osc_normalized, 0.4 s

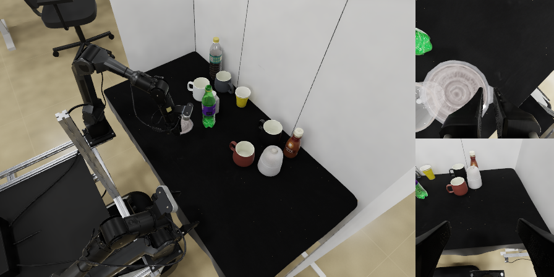R 96 -311 248, 86 -1 -51, -2 -100 -3, 101. L 257 43 126, 11 -24 -96, -68 -72 11, 15. Camera -10 -604 1016, 32 50 -81, 84 -55 -1

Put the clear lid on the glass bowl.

[0.000, 0.000, 0.000, 0.000, 0.000, 0.000, -1.00, 0.010, 0.195, -0.043, -0.024, 0.007, 0.080, 1.00]
